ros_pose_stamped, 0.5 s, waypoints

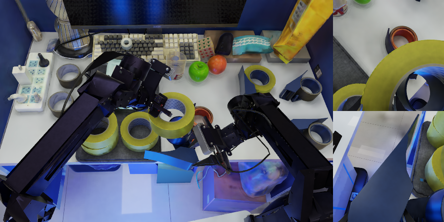R 227 -172 162, -11 82 -57, 99 14 1, 41. L 380 -100 226, 28 -56 -78, -78 -61 16, 27. Camera -14 -3 858, 49 -15 -86, -20 -98 6
right_pose: {position: {x: 0.2273, y: -0.1717, z: 0.1624}, orientation: {x: -0.581, y: -0.668, z: -0.308, w: 0.349}}
right_gripper: {position: 0.0409}
left_pose: {position: {x: 0.3804, y: -0.0997, z: 0.2260}, orientation: {x: 0.858, y: -0.392, z: 0.258, w: 0.209}}
left_gripper: {position: 0.0275}

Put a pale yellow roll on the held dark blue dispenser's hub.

right_pose: {position: {x: 0.2269, y: -0.1713, z: 0.1633}, orientation: {x: -0.581, y: -0.669, z: -0.308, w: 0.346}}
right_gripper: {position: 0.0000}
left_pose: {position: {x: 0.3709, y: -0.1225, z: 0.1913}, orientation: {x: 0.856, y: -0.393, z: 0.253, w: 0.221}}
left_gripper: {position: 0.0000}
